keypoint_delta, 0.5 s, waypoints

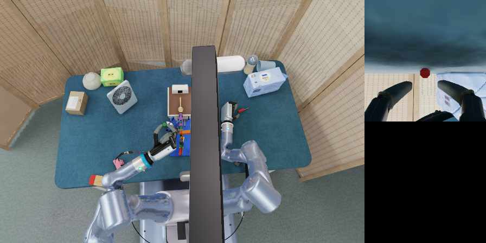R 308 1227 557, 81 50 30, -35 1 94, 34, tips 3 71 132, 5 127 139, -7 87 84, -25 86 81, -44 91 80. L -75 864 334, -5 -32 95, 100 -1 5, 13, tips -1 74 134, 1 113 141, 11 83 87, 29 84 82, 48 90 80. Camera 1253, 0 93 37, 100 1 0

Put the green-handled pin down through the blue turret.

R498501499498500504501501496t500499500i500501500r500500500 L504517500487499500513499501t500500500i500500500m500500500
